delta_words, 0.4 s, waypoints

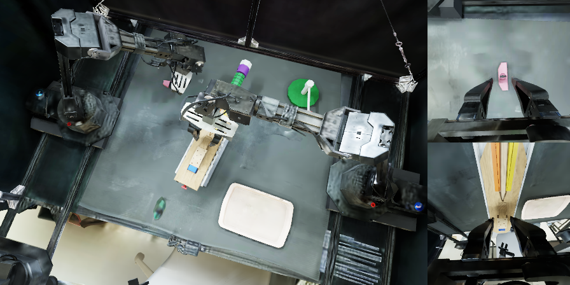R -28 770 208, -11 97 -22, 90 0 -43, 36. L -144 906 457, -47 88 8, 20 2 98, 44. Camera 936, 0 97 25, 100 0 0

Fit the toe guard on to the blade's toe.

R right 3 down 11 away 2 tipaway 0 close 1 L left 4 down 9 away 2 tipaway 0 open 1
